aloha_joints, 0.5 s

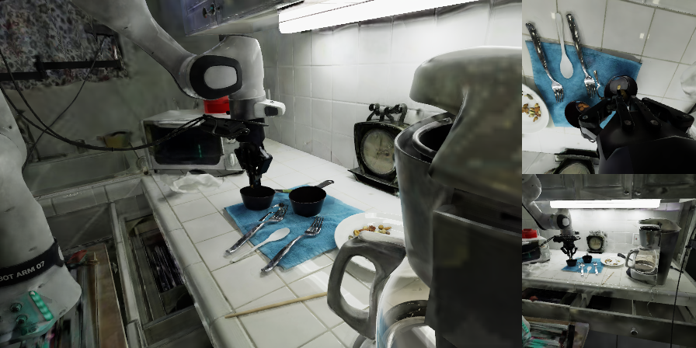R joints -2 2 -4 -133 -2 135 -11, 510 -60 72, 0 -2 -100, -11 99 -2, 12. Camera 162 -696 374, 47 81 -36, 85 -52 -7
[-0.042, 0.037, -0.071, -2.313, -0.036, 2.360, -0.183, 0.14]

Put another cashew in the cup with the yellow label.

[-0.042, 0.083, -0.067, -2.327, -0.015, 2.422, -0.214, 0.00]
